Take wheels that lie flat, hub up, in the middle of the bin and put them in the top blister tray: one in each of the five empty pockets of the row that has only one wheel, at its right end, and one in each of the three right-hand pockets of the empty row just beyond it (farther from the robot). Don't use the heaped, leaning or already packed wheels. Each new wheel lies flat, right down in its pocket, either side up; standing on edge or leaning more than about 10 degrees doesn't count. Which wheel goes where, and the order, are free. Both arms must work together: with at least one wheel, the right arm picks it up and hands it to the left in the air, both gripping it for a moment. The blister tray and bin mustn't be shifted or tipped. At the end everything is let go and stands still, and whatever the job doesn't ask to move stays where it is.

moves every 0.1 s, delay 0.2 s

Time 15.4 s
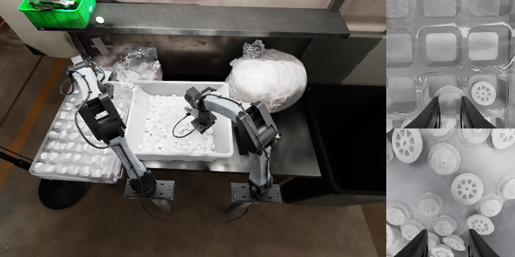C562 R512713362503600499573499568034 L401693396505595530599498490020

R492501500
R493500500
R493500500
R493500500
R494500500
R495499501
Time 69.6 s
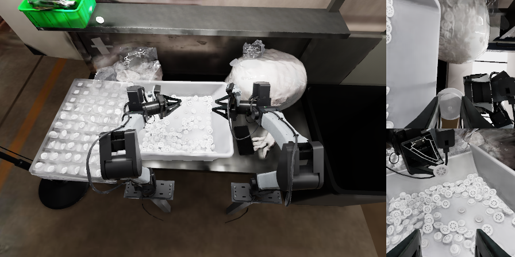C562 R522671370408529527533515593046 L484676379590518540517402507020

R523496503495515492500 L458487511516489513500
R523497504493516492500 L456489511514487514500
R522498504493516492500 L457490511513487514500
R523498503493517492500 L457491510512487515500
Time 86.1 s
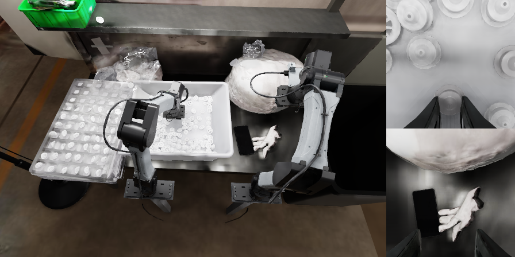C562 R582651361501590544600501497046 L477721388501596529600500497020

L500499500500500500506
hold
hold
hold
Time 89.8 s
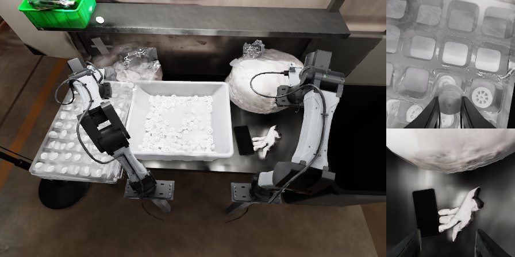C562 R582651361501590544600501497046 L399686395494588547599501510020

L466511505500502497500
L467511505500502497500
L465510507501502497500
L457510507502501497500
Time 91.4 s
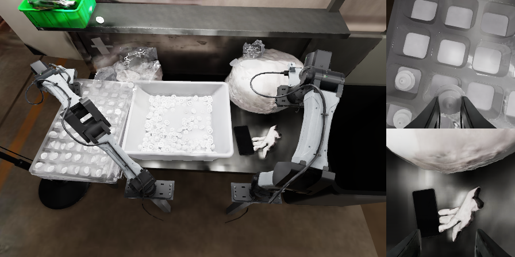C562 R582651361501590544600501497046 L364690399491587549599503513020

L496530498499501494500
L496533498498501494500
L497532497498501494500
L498530496498501494500
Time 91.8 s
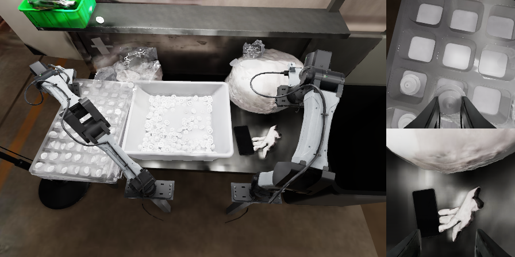C562 R582651361501590544600501497046 L362690399490586550599504513020

L498527496498501494500
L498524496498501494500
L498524496499501494500
L498523496499501494500
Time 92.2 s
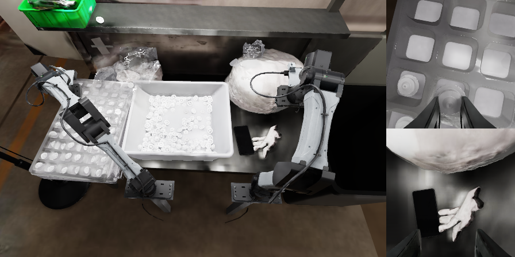C562 R582651361501590544600501497046 L362692399491586550599503513020

L498519497499501495500
L500512498499501497500
L502505500
hold
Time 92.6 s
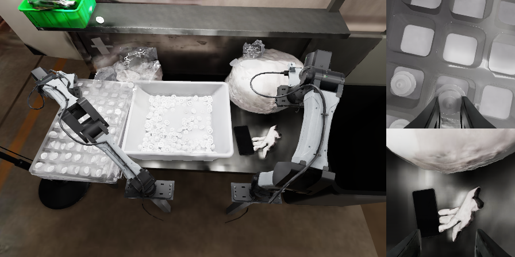C562 R582651361501590544600501497046 L361698398494587549599499513020

hold
hold
hold
L500499500500500500514
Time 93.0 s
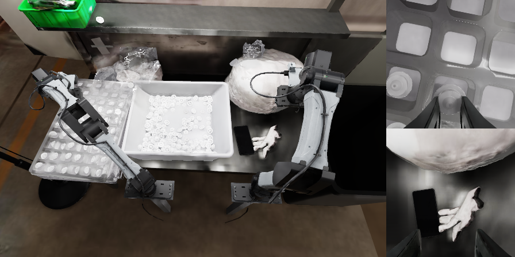C562 R582651361501590544600501497046 L361699398495587549599498512020

L500498500500500500506
hold
L500498500
hold
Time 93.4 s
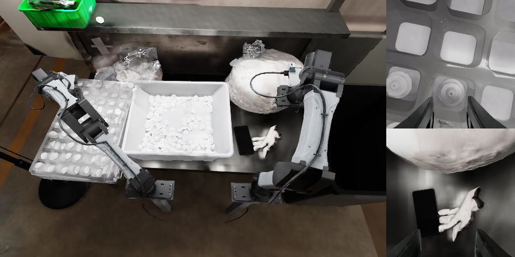C562 R582651361501590544600501497046 L361699398496587549599498512028

hold
hold
L500489501502500502500
L500481500503500503500
L500470500506500505500
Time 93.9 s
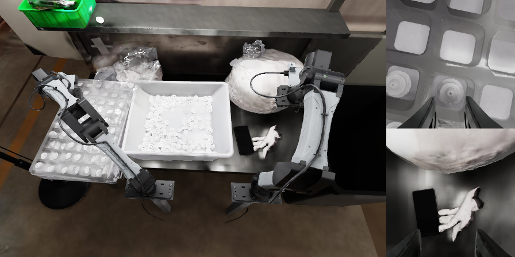C562 R582651361501590544600501497046 L362699398496587549599498512026

L501458500508500507500
L515457500507501506500
L529461499504501505500
L531472499502501503500
L538482503
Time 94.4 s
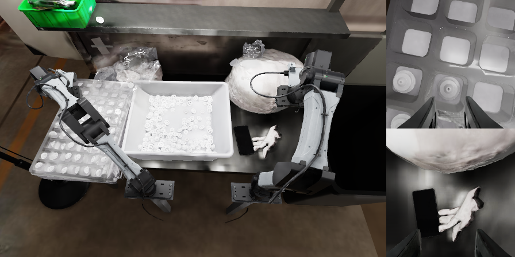C562 R582651361501590544600501497046 L363692397493585552599501512026

L541488503500500502500
L546490499498499502500
L535487500499499503500
L534487500499498503500
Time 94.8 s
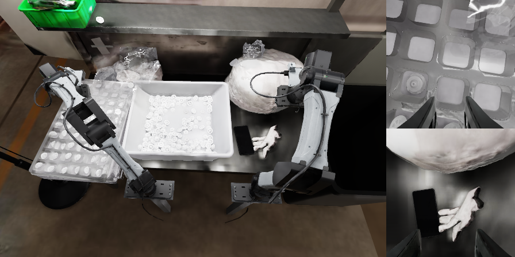C562 R582651361501590544600501497046 L376690397496586551600500508026

L535489499499498503500
L542491498498498503500
L533489499499498503500
L532488499500498503500
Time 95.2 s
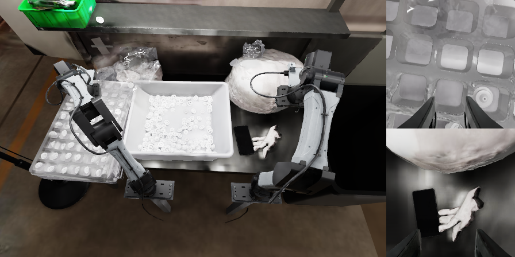C562 R582651361501590544600501497046 L389690397497587548600500506026

L534490498500497503500
L541492498499498503500
L533491499500498503500
L531491499500497503500
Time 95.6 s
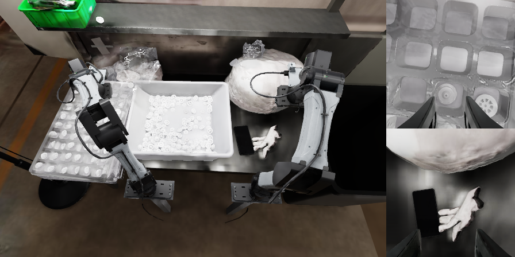C562 R582651361501590544600501497046 L401689397498589546600500504026

L533493497499497503500
L541494498499498503500
L532493498500498503500
L531494497499497502500
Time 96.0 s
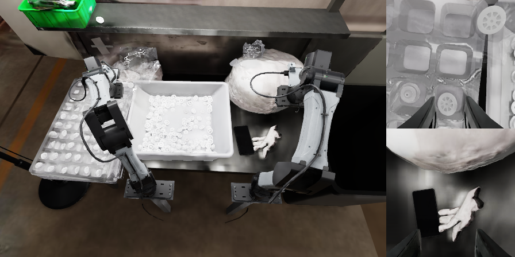C562 R582651361501590544600501497046 L413689398499590544600500502026

L532496497499496502500
L540498496499497502500
L532497495499497502500
L530497496499497503500
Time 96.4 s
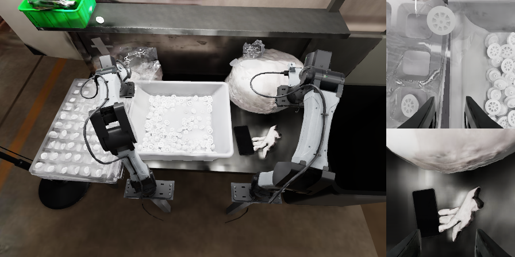C562 R582651361501590544600501497046 L426690398500591541600500501026

L531498496499496503500
L539500494498497502500
L530499494499497502500
L529499495500496502507
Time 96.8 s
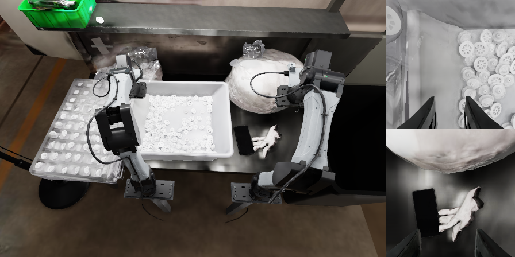C562 R582651361501590544600501497046 L438691398501592539600499499026

L531501495500496503507
L538502495499497502500
L529501496500497502500
L527503497500496502500
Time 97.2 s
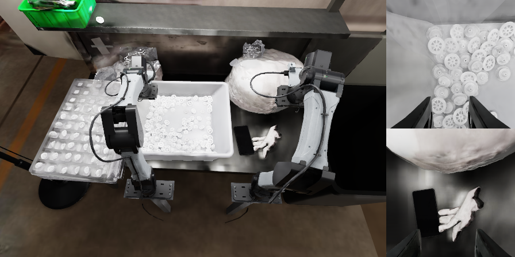C562 R582651361501590544600501497046 L450693398502593536600499497033

L530507496499496503500
L538511496498497502500
L530512497498497502500
L528516498498496502500
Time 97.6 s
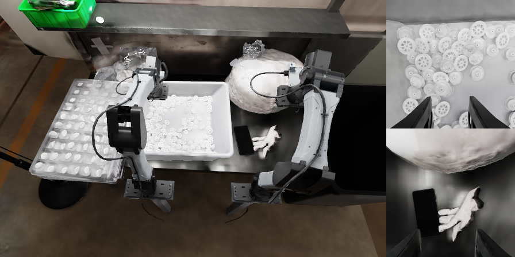C562 R582651361501590544600501497046 L462694397503594535600498496033

L529517500498496503500
L536518500498497503500
L528514501499497503500
L525515504502496502500
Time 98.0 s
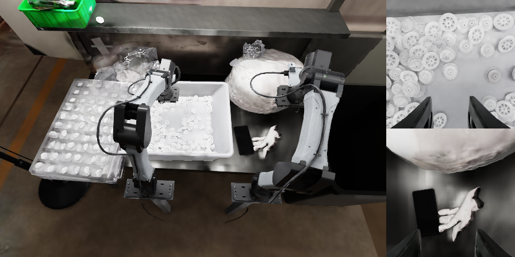C562 R582651361501590544600501497046 L474699396504595530600498495033

L524517507503496502500
L526524504502497502500
L521525500500497503500
L514525498500496503500
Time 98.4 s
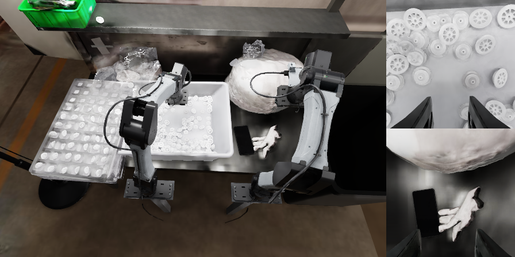C562 R582651361501590544600501497046 L483705396504595530600497494033

L508524498500496503500
L505524498500497504500
L504521497500497504500
L504518497501498504500
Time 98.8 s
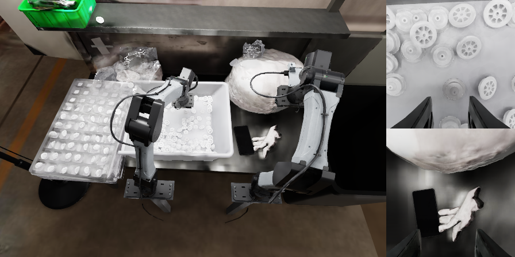C562 R582651361501590544600501497046 L489711397505595529600496495033

L502515497501498503500
L500515498501498503500
L498515498501498504500
L498515498500498504500
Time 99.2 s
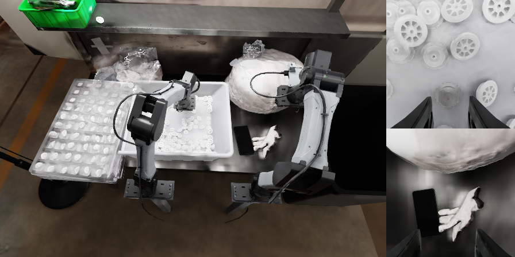C562 R582651361501590544600501497046 L491716396505595529600497495033

L498515498500498504500
L499512498501498503500
L499509498501498503500
L499506498501498504500
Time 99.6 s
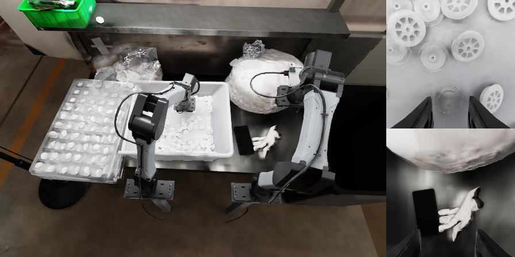C562 R582651361501590544600501497046 L491719396504596529600497496033

L499505499501498503500
L499505499501499503500
L499505499501499503500
L499505498500499503500
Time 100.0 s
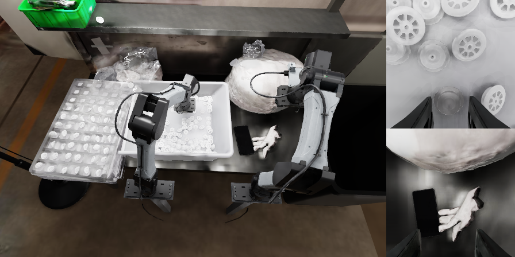C562 R582651361501590544600501497046 L491719396504595529600497496033

L499503499
L499502500
L499500500
hold
